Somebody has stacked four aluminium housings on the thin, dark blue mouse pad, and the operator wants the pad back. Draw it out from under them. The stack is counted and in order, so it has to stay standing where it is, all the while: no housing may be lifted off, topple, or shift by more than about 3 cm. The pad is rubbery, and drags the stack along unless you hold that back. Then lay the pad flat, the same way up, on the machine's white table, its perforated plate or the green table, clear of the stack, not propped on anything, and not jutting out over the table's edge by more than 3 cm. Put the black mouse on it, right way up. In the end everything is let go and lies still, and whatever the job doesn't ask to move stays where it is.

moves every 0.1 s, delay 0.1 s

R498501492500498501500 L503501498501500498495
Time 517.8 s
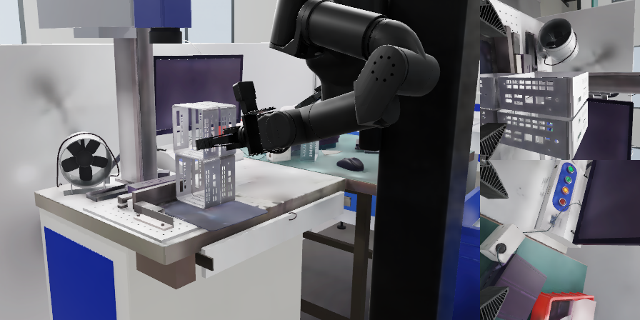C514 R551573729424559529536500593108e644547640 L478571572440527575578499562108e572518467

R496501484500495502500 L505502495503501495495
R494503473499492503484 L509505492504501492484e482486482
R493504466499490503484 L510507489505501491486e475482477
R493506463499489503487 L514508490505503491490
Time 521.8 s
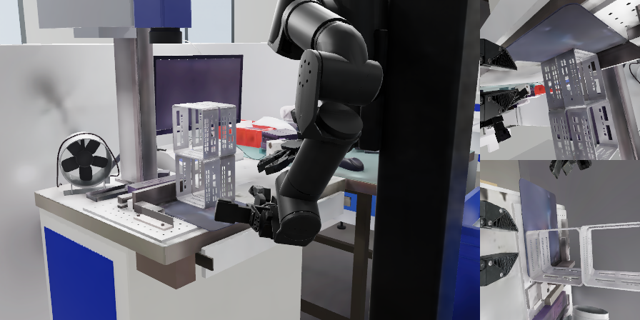C514 R514602618426528439437502577030e636559618 L507603551480507598516402510029e542522456

R487506482500496501500 L500516501502501495500
R484506482500497501500 L501519503503501494500
R483505480499497502500 L499519504503501494500
R487505485500497502500e489503506 L499516503503501495500
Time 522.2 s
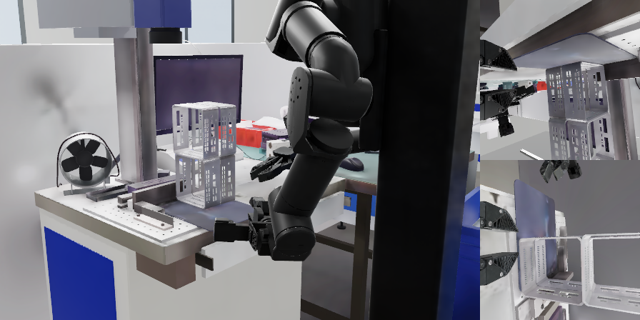C514 R509605610429526434432501574029e630562617 L507609551483504598508400505028e539528459

R489504488e492501509 L499513502503500496500
R494502492 L500509502
R495502493500498500495 L500507503
R495503495500498500495 L500507503501500498500
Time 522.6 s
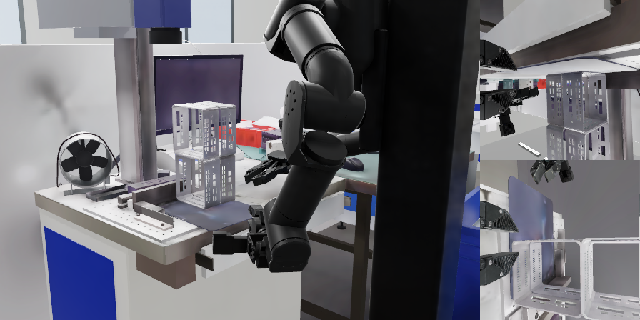C514 R505607605430525433431500572028e627563618 L507614552483501599504400502028e538534462

R494502495 L500508502
R495501494 L499508502501500498500
R495501494499499501500e496500508 L500508503
R495502494e495500510 L499508503501500499500
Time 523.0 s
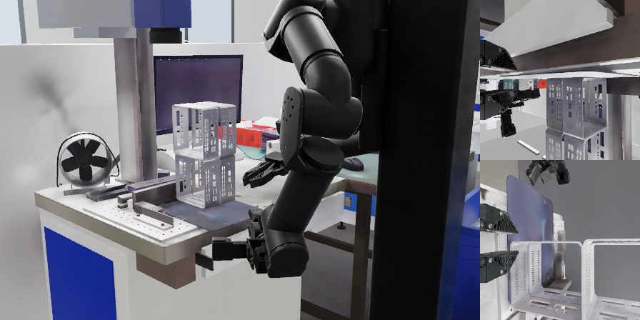C514 R503607603431524432430500571025e625563619 L507617553484500599501400501028e537537463

R498503497 L500505502
L500502501
hold
hold
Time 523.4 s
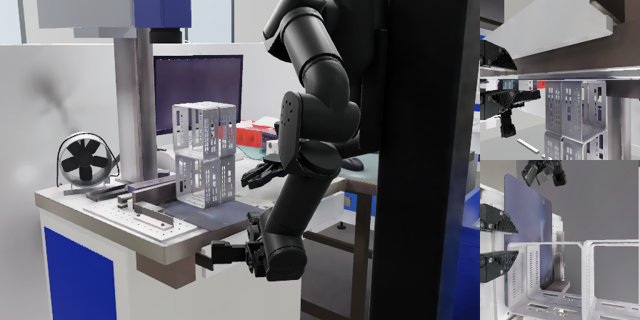C514 R502608602432524431429500570025e624563621 L507618554484500599501400500028e537538465

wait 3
R495501496 L500500503
R491503492 L500500506
R484505485 L499500511500500500493
R480507480 L499500515500500500493
R476504475e481504501 L499499515501500500493
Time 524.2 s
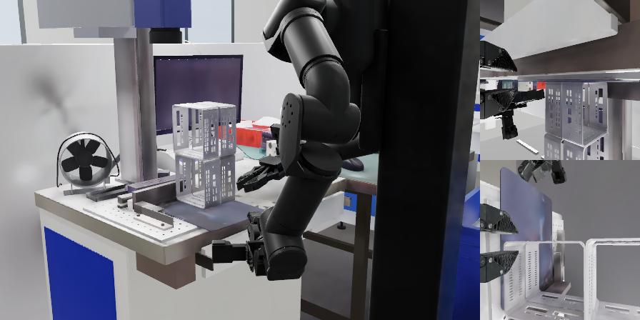C514 R498610598431524431429500571025e620564620 L507619556484500599500400500025e537539466

R474502474e480503503 L499499514
R484500482 L498499509
R485500484 L498499507
R483501484 L499500507
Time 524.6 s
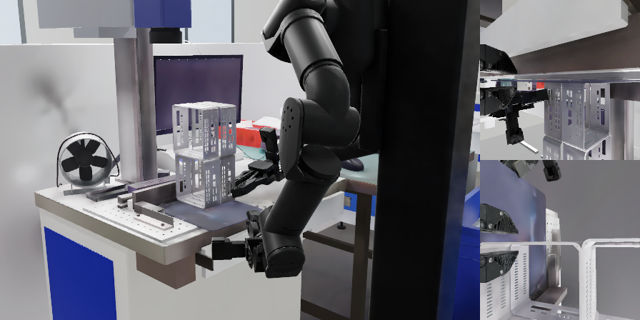C514 R490611590431524431429500571025e614565620 L506619561484500599500400500020e537541467

R483499482e486501505 L499499507
R486500486500499500491e488499510 L499499506
R491502488501498500491 L499499505
R492500491500499500493 L499499505
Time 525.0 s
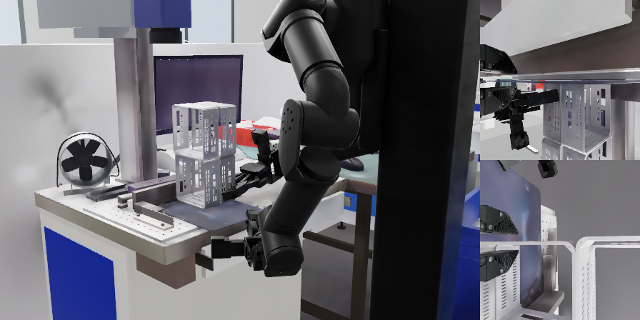C514 R484611584432524431429500570020e609566620 L506619563484500599500400500020e537542468

R493499492 L500499504
R493499494e495499508 L500499503
R495500495e496498511 L500499503
R497501495 L499499503
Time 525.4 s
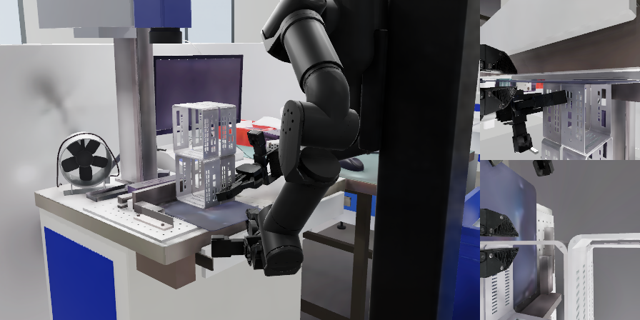C514 R481611581432523431429500570016e607566621 L506619564484500599500400500020e537542468

R496501494 L499499503
R495500495 L499500503
R496500496500500500493e497499506 L500500502500500500480
R498500498501500500493e499498507 L500500501500500500480
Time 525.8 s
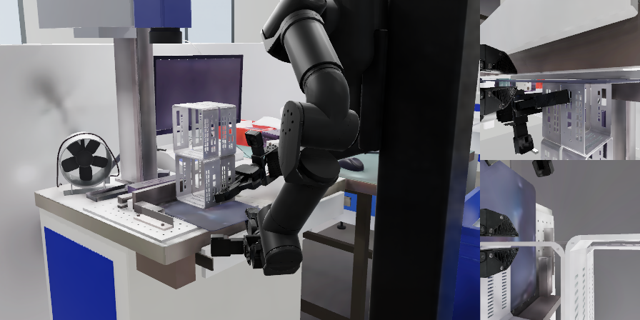C514 R480611580432524431429500570015e605566622 L505619565484499599500400499016e537543468

R501501500501500500495 L500500500500500500488
hold
hold
hold
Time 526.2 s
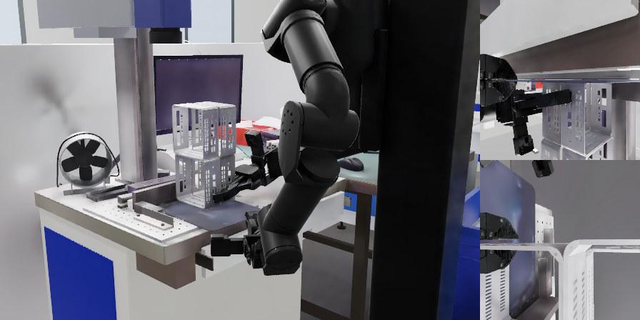C514 R480611579432524431428500570009e605565624 L505619565484499599500400499002e537543468

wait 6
L502500499
L504500498
L507500496
Re498498509 L511501494
Re498497511 L513501493
L513501493
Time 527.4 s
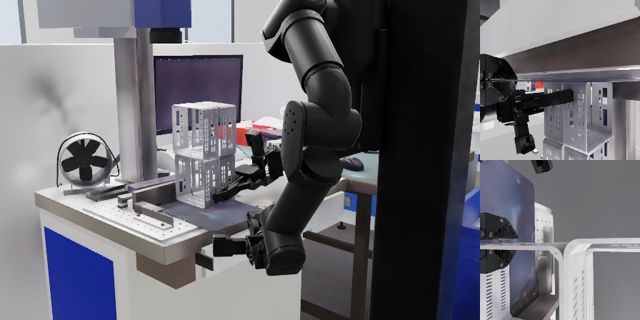C514 R480611579432524431429500570009e605565625 L507619564483499599501400499002e538542468

L513501492
L513501492
L512501492
L512501492
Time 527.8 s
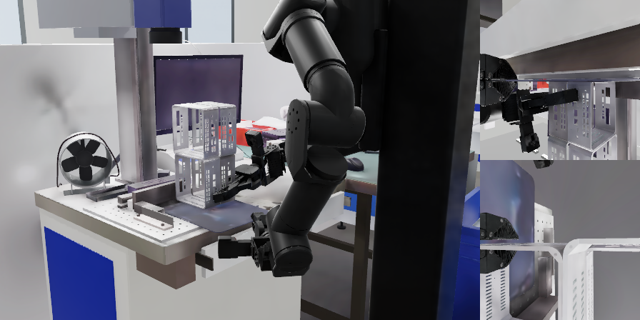C514 R480611579432524431429499570009e605565626 L510619562483499599501400499002e540541468

R500500500e498497510 L512501491
R500499500e498497511 L512501491
L511501492
L511501492
